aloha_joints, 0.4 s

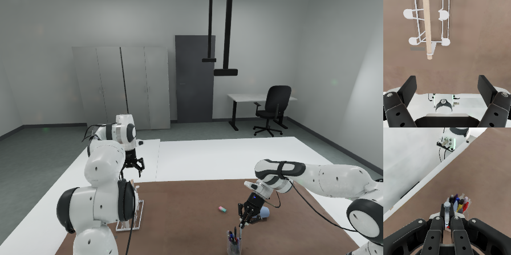R joints -2 -18 19 -140 51 101 -131, 297 -117 187, -43 59 -68, 79 61 4, 9. L joints -4 -2 3 -93 -2 84 0, 513 436 337, -15 -3 -99, 5 -100 3, 88. Camera -411 180 976, 93 -7 -36, -7 -100 0
[-0.063, -0.040, 0.044, -1.618, -0.041, 1.468, -0.002, 0.99, -0.034, -0.320, 0.329, -2.446, 0.887, 1.755, -2.294, 0.10]

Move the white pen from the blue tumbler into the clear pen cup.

[-0.063, -0.040, 0.044, -1.618, -0.041, 1.468, -0.002, 1.00, -0.026, -0.282, 0.343, -2.487, 0.916, 1.828, -2.359, 0.00]
